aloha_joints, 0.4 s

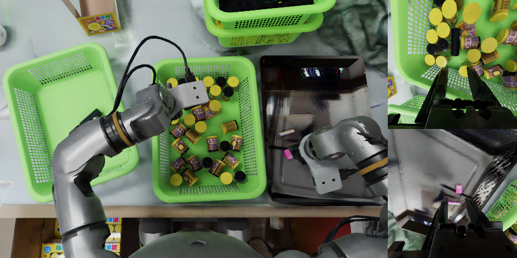R joints -74 -83 76 -2 -54 -77 36, 222 -257 84, 4 -13 -99, -27 95 -14, 34. L joints -81 36 -65 2 -31 77 -41, 333 44 84, 23 -20 -95, -94 -31 -17, 34. Camera 145 9 708, 21 -1 -98, 0 -100 1
[-1.409, 0.634, -1.131, 0.040, -0.546, 1.345, -0.709, 0.41, -1.300, -1.448, 1.324, -0.032, -0.935, -1.335, 0.627, 0.41]

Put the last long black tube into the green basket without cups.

[-1.415, 0.635, -1.138, 0.039, -0.557, 1.342, -0.691, 0.40, -1.385, -1.478, 1.329, -0.018, -0.825, -1.418, 0.687, 0.42]
